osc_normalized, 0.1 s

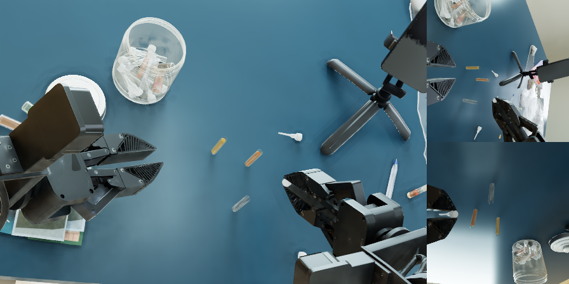R 388 -108 71, 67 25 -70, 67 20 72, 9. L 375 105 104, 40 -79 -47, -89 -46 0, 16. Camera 116 226 703, 43 -29 -86, 1 -94 33

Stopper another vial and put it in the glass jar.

[-0.022, 0.029, 0.012, 0.228, 0.025, -0.174, 1.00, 0.000, 0.000, 0.000, 0.000, 0.000, 0.000, 0.70]
